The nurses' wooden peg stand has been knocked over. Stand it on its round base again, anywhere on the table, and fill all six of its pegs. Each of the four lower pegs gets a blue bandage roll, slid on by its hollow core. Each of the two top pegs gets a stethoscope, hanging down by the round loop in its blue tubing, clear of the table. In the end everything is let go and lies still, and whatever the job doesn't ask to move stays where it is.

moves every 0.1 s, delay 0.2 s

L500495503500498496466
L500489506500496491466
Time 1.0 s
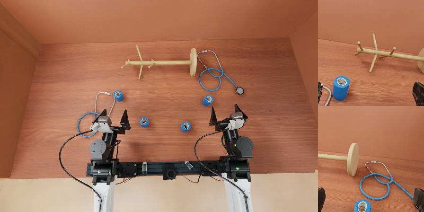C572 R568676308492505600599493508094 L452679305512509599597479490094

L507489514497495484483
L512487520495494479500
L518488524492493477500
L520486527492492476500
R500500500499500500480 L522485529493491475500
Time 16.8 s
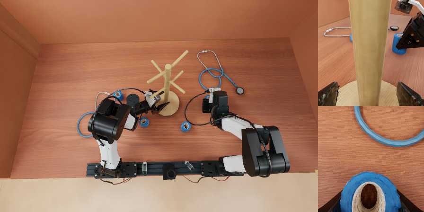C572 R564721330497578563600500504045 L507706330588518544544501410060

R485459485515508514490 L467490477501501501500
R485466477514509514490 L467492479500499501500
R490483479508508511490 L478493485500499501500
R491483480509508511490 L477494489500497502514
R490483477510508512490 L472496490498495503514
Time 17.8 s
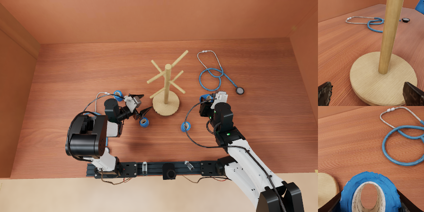C572 R554693323487550586597526500045 L483705323581526553556497417073

R495485481510508512490 L472498494500493503500
R497490483508506510490 L478496494501495502500
R499487483509507511490 L476493498502495503500
R498484481511507513490 L472492501502493503500
R498492484507506510490 L477489503504495503500
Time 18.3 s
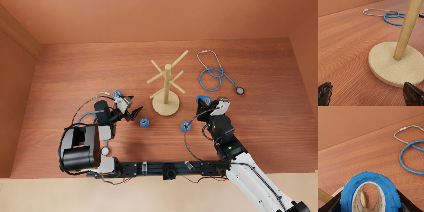C572 R548681317483531593592540504045 L471705323572531561566496425073

R501487485509507511490 L475489504504494504500
R500485483510507512490 L469492504501492505500
R501490485508506510490 L473490506503493505500
R503488485507507511490 L471488508504492506500
R502487483508506511490 L467490507502491507500
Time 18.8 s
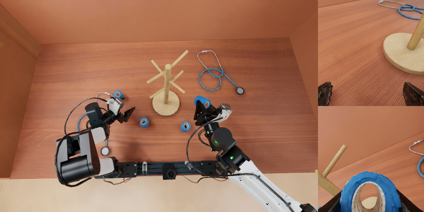C572 R543669310479511597584553512045 L460706322564537568574494433073

R502489485507505510490 L470490506503492506500
R504488485506505509490 L471491507503492506500
R502486485506504509490 L472496505499491505500
R500484485507503509490 L473497504498492505500
R498486490505503508490 L476495511500492505500
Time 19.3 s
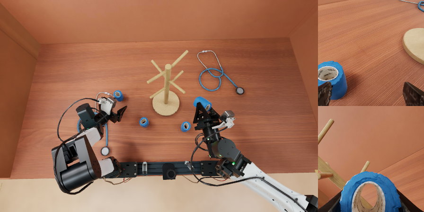C572 R541658304479495598574564519045 L449706323553543573582495443073

R495489494503502506490 L480493515502494505500
R492492497502501504490 L483495515501494503500
R491491497502500504490 L484498513500494502500
R493491497502499503490 L487499511499495501500
R493493500 L491499511500497500500
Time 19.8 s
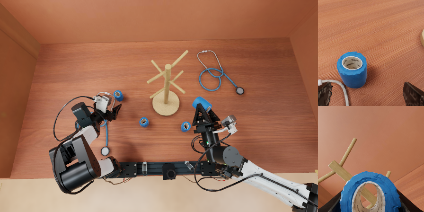C572 R538649301481482597563573526045 L442707325545548576587498450073

R493495503 L495499511
R492496504 L498500511
R493497504 L499499511502500499500
R493496504500499501490 L500498511
R493496504 L503498511
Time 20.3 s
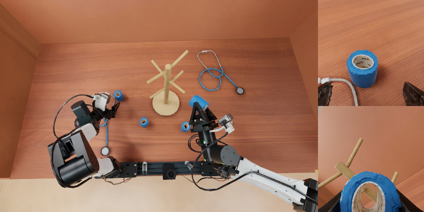C572 R535647301480481596562574527045 L439709328541549577588499453073

R495496503 L503497509
R497497502 L502497507
R498496500 L501496506
R499496500 L501496505
R499497500 L501496505
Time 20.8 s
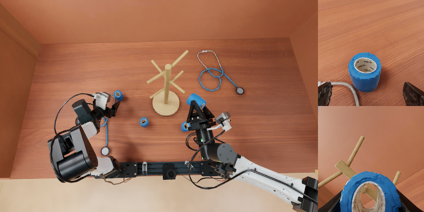C572 R533646303480481596563573527045 L440710330541549577588499453073

R499497499 L501496505
R499498499 L501496504
R500498500 L501497502
L501498501
hold
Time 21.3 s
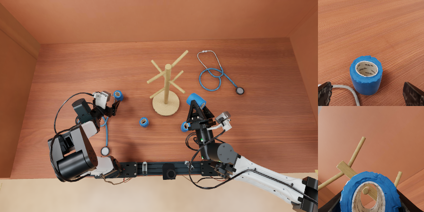C572 R532646303480481596561574528045 L440709331542548577588499453073

hold
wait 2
R499499502501500498490 L500502505501501501500
R497498503502501497490 L501505510501500501500
R494499504502501496490 L504513515
R492502505501501494490 L506520516499499501500
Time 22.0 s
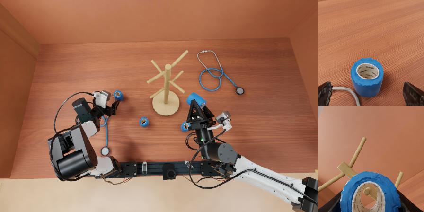C572 R532645303480480596560575528045 L440709332542547578588500453073

R493503506500501497490 L506526515498498500500
R494500506501500501490 L505528513497498500500
R494500506 L503525508496498500500
R494502505500500500490 L502520504496498500500
R495503503 L500511502497498500489
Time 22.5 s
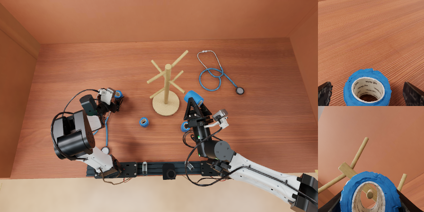C572 R530645305480479596561574529045 L443716339544546577587501450073

R497501502 L498507500498498501489
L497504500499498501494
L497504499
L497504499
L497504499
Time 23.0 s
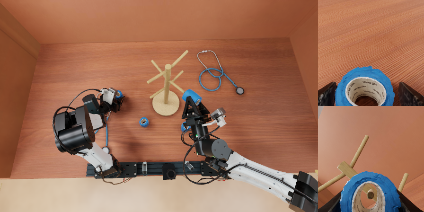C572 R529645306480479596561574529045 L444719340544547577587500450063

L498504499499498501469
L498503499499498500469
L499502498499499500485
L500502498499500500486
L500502498499500500486
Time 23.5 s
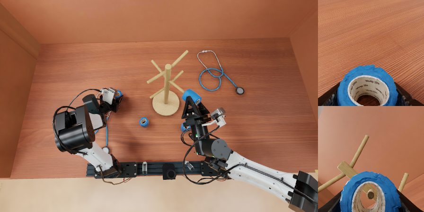C572 R528645306480479596561574529045 L443719340542547577588500452047

L500502498499500500486
R496501504500500501490 L501502498
R491500508501499502490 L500502498
R485504514 L500496498
R482507518 L501490498
R480509520 L504480497499501498490
R479509520 L506472497499502496490
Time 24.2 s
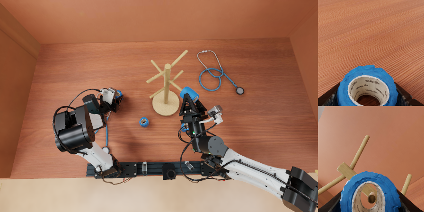C572 R526646310482478596560575529045 L444719340542548577588500452047

R480507520 L508462502498502492490
R480508520499499499490 L510454509498502490490
R484508516 L512447517499502489490
R488508513499500499490 L514445520499502488490
R494505507500500499530 L516446519498502487490
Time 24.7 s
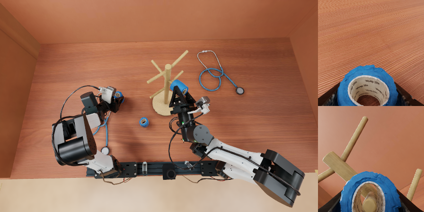C572 R517650319481479596561574529045 L446714337546555570587485454047

R497503503500500499530 L516447518497501487490
R499501500500500499519 L517447518497501487490
L518446518497501487490
R505506490499502498500 L518450517495502487490
R511511479498504496500 L519454516493502486490
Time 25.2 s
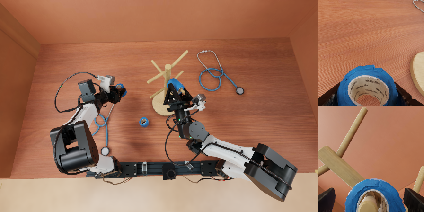C572 R515651321481479596561574529074 L451702342555557562584466458047

R516518469497505495500 L519453517494501486490
R518524462495505493500 L519455516494501486490
R517534466489506489500 L519458515492501486490
R516541471484506486500 L520458514491502486490
R517536478483507487500 L520457514492502486490
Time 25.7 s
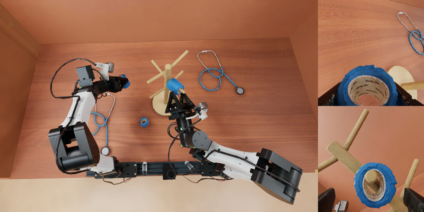C572 R516653312480481596562573527074 L457687347563556554577448464047

R517526481484507492500 L520456514492501486490
R517524483485507495500 L520456513492501485490
R515520484487507497500 L520457513491501485490
R514522485487508496500 L520457512491501485490
R513526485487508494500 L520457512491502485490
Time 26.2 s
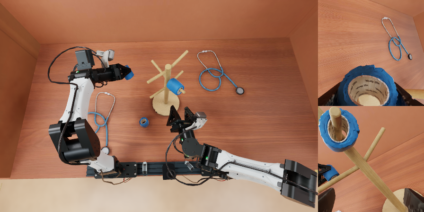C572 R520669303482511598582557509074 L464674351571555545569432475047

R511526484487507496500 L521457511491502485490
R509526483486506496500 L521457511491502485490
R509526482486507496500 L521458509491501485490
R507526481485507496500 L521458509490501485490
R506526480486507496500 L521460507489502485490
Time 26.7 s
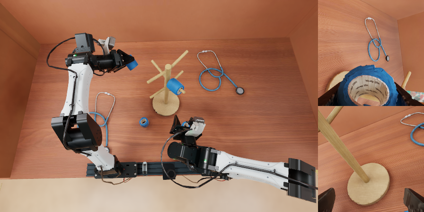C572 R526683296494538592594534493074 L470661356578550537557419487047

R506526479486508495500 L521461506490502486490
R506526479486509494500 L521466505491502487490
R506525481487509493500 L521469503492502488490
R503517487492507497500 L516477502494502490490
R501516493494505497500 L514485499496501494490
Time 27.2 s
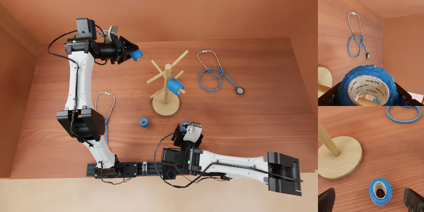C572 R530695288511558581597512479074 L477650359585544530546411501047

R500516497495503496500 L512491497498501497490
R501516499496502494500 L513492496
R501513500497501494500 L511493497
R502509503499501496500 L508494496
R503507505 L506495494
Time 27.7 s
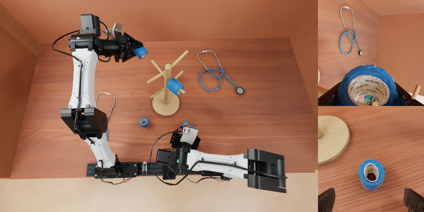C572 R530703285519566573596503472074 L482647360587542527542409506047

R504506506501501498500 L505492493
R507507505501500496500 L506488491503501500490
R509508505501500495500 L506486490504501500490
R510508504501499495500 L506485490505501499490
R511507502501499494500 L505483491505501499490
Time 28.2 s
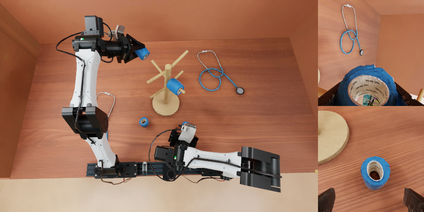C572 R528706287520568571595505469074 L483650360587543526542410508047

R513506501501498493500 L503482491504501499490
R514506500501499493500 L503482491504501499490
R514505500502499493500 L503482492504501499490
R514505500502499493500 L503482492504501499490
R514505500502499493500 L503484492504501499490
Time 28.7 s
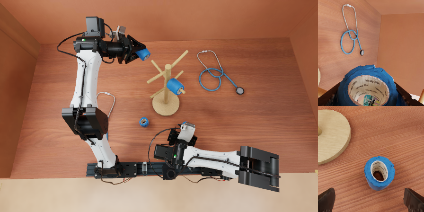C572 R527707287519568570595506469074 L484651359586543526543410508047

R511502501502499494500 L502489495
R506499502502499496500 L501495497
R503498502502499498500
R502499501 L501503501
L501503501
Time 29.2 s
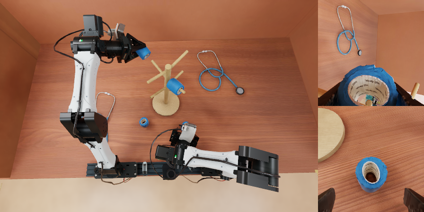C572 R530708287522567571595502469074 L484645357587542527543410503047

L500503501
L500502501
L500503501
L500503501
L500502501
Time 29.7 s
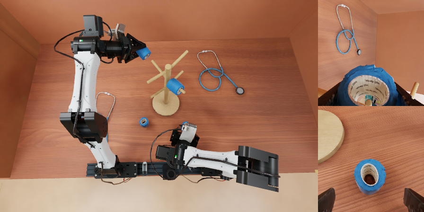C572 R531708287522566572595501470074 L484646357587541527542409504047

hold
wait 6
R498505503499499501500 L503502499
R497510505498498501500 L507503497
R500517511 L510504493
R504523514497499499500 L510500488498501500490
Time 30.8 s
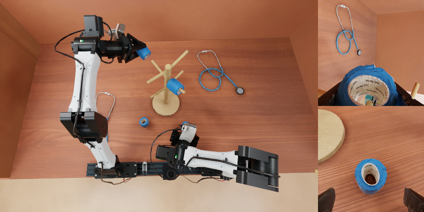C572 R530709288521566572595502470074 L485646358587541527542409503047

R508527515497499497500 L505493489
R511528514496499495500 L501489492
R511523509496499494500 L499490493
R510518505496500494500 L499491494
R506511502497500496488 L499491494
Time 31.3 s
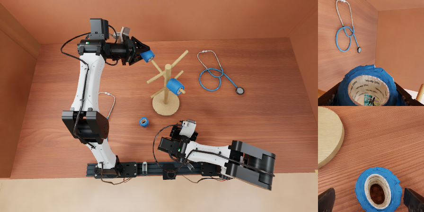C572 R531717294519567572595506469074 L488649357588541524541409505047

R503507501498500498488 L499491494
R502504500498500499494 L499493494
R501504499 L499496497
R501504499
R501504499 L500504501
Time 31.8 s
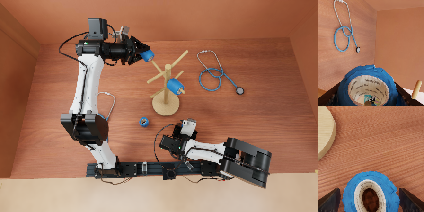C572 R533720295521567571595502469062 L488647355588541525541409503047

R501503500 L503504498500499501490
L507505495500498501490
R500501500500500500470 L513505488
R499500500500499500470 L517503482
R499500500500500500485 L518504479
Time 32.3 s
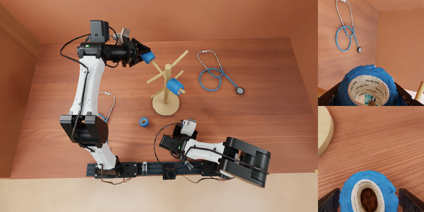C572 R533720295522568570595501469055 L489649354587542526542409504047

R500500500500500500487 L518505479
R495490502501500502487 L518508480
R490480504502500504487 L518508480
R488472505500498505490 L514507483498499500490
R484464506499496508490 L511506486
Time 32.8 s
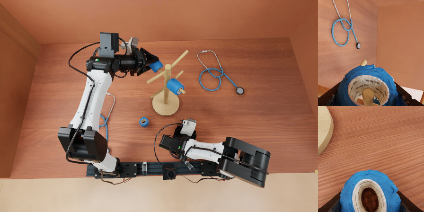C572 R533720295522568570595500469045 L497651344587542526542409502047

R482461514497494513490 L506503494499499500528
R482462520495493517490 L502502499499499500528
R486464525494492517490 L500500502500499500519
R487465527494491517490 L500500502
R488467526495490515490 L491491500503501499500
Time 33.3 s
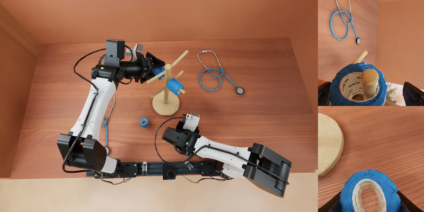C572 R533710299514573567595509471045 L501653339587542525542410505073

R488468526496490515490 L482481498506503498500
R488468525497490515490 L472477495507502499500
R488467525497490516490 L465470496510500500500
R489471524496489515490 L470483489510497505500
R489475523495489514490 L476498483510495510500
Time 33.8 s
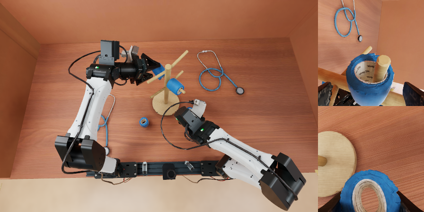C572 R534703309499580560594522472045 L495652337587544524543410509073

R490474522495489514490 L486515477506495513500
R489473522495489515490 L490530476502493514500
R490471524496489516490 L493537477499493515500
R489468525497489517490 L497537477499492515500
R490466525497488518490 L497533478499491515500
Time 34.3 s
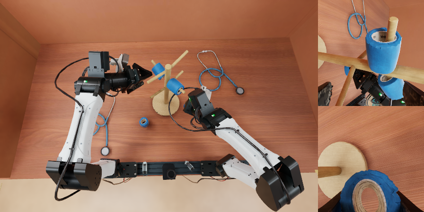C572 R536697318484584553591534474045 L488654327580551532552415507073

R489464526497488518490 L496531477498490516500
R489461527497488519490 L495529478498488517500
R489459528498488520490 L495529479499487519500
R490457529499488520490 L492531479498485521500
R490457528499488520490 L489533481498483524500
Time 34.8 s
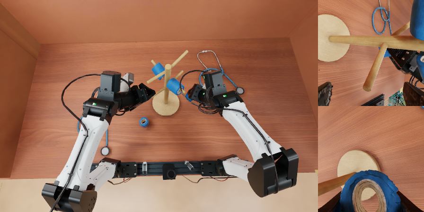C572 R538688329466583543585547475045 L489666313566566537567427512073

R490456527499488520490 L485534485498482525500
R491456527499488520490 L482534488498481525500
R491455527500488520490 L480535492499480526500
R492455527501488521490 L479536493499480526500
R492456525501488521490 L479534494501480526500
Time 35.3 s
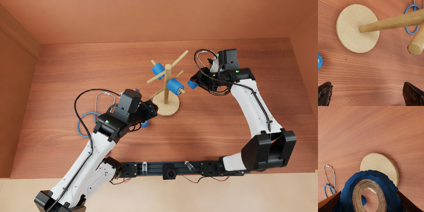C572 R539678340447578532575561476045 L489677302541582541583448522073

R493457525501489521490 L478534495501479526500
R492458523502489521490 L479533495502480526500
R492459522503490521490 L479532495503480526500
R491463519502490521490 L481529496505481524500
R490468517502490520490 L482528497507481523500
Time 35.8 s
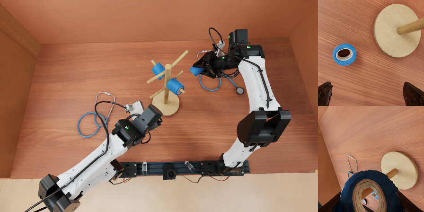C572 R540668350429567521563574476045 L486690295507590543590476537073

R487479511502492516490 L487525501506485519500
R485487507503495511490 L491523504505489514500
R484489502502496508490 L494519505504493511500
R485490500501497506490 L497516505503496509500
R487491499501498505490 L497514506502497507500
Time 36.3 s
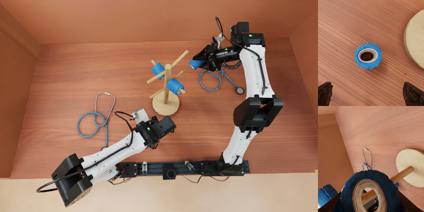C572 R538664355419557513553581476045 L482700292479588544586495550073

R486491498501498505490 L496513506501498505500
R487492497501498505490 L495513505501499504500
R487493494500498504490 L494513505500499504500
R488492493501498504490 L493513505499499505500
R488489493501498504490 L493512505499499505500
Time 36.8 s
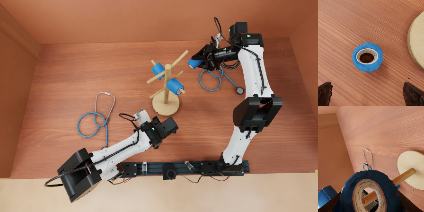C572 R537665356418556513552582477045 L483705293477587544585496552073

R489486493502498504490 L493510504499500505500
R490483493502498504490 L494508503499500505500
R491483493502498504490 L495506503499500505500
R491482493503498504490 L495506503499500505500
R491482493503498504490 L495506503499500504500
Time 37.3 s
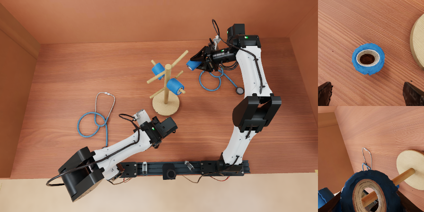C572 R536667355418556512552582476045 L483706293476587544585496553073

R492483494502499504490 L495505503499500504500
R494486496502499503490 L496504503499500504500
R497492498 L497502502
R499498500 L499500502
L499498502
L500498502
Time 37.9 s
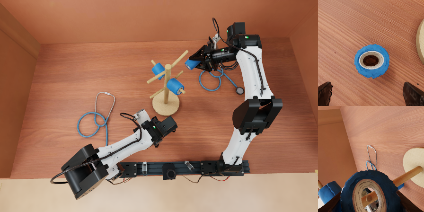C572 R534663354416553512550584479045 L481708293473587542585500553073

L500498502
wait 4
L502499501
L502499501
L502499501
L502499501
L502499501
hold
hold
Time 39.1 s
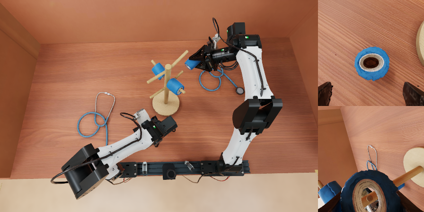C572 R534663354416553512550584479045 L481708294473586543585501553073

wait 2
R496501498
R492502495
R489504492499500500490
R489505486497499500490
R494503488 L501504503500501499500
R498501492 L502509506501502498500
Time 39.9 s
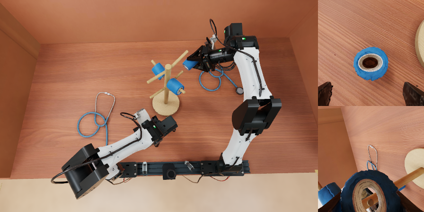C572 R531664353415552511549584479045 L481708294473586543585501553073

R500500495 L499518510
R501500495 L492528510
R501500495 L483535506496502504500
R500499496 L481535503495502504500
R496501496500501500490 L481532499495501504500
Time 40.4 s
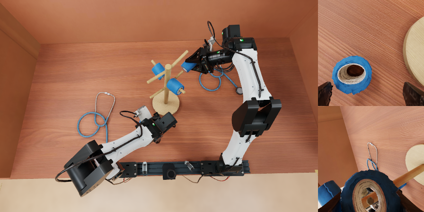C572 R530664351415552510550584478045 L484711300477585547585494552073

R491504494 L479536497494499504500
R485507488498502500490 L484535493492498502488
R481508483497502500490 L492538482487499499488
R479508480496502500490 L496525479488501498494
R479509480496501500490 L498510489495500497500
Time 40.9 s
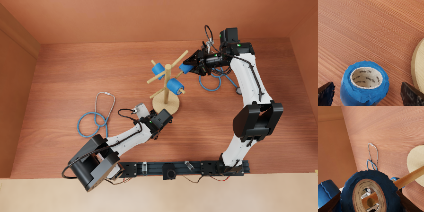C572 R527665349415552512549585481045 L479717305472582549585497552066

R480510480495501500490 L496509491496500498470
R480512480495501499490 L495508492497499499470
R484510482496501499490 L497505494498500499484
R488508485497501499490 L497504495499500500486
R494506492497501499530 L501494498500500498486
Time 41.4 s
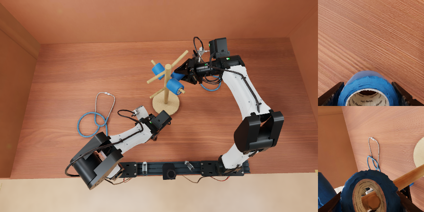C572 R517668340415552511549585480045 L479720302474586545586499552047

R498505497497501499530 L504483502501500497486
R500505501498501499519 L505474502502500495490
R501505501 L508465506505500493490
R509494501501499501500 L507465507509500490490
R518484501504498502500 L503470504511500488490
